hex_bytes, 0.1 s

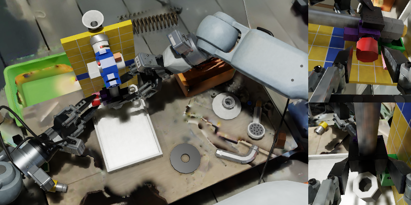R -91 866 383, -81 51 -28, -32 2 95, 50. L -155 865 358, 67 10 74, 7 98 -19, 40. Camera 984, 0 92 38, 100 0 0

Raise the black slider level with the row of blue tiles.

800800800800800800EBD80080080080080080099E
